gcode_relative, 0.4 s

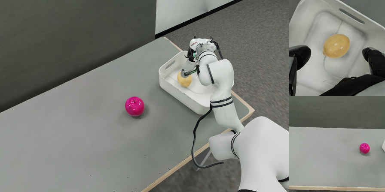R 335 -371 128, 23 1 -97, 33 -94 7, 88, tips 22 15 157, 19 130 163, -5 69 91, -24 67 80, -42 71 77. Camera 109 243 773, 35 -47 -81, -80 -60 0

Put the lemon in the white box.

G91 G1 X-2.9 Y4.4 Z19.6 A0.0 B0.0 C0.0 S94.0
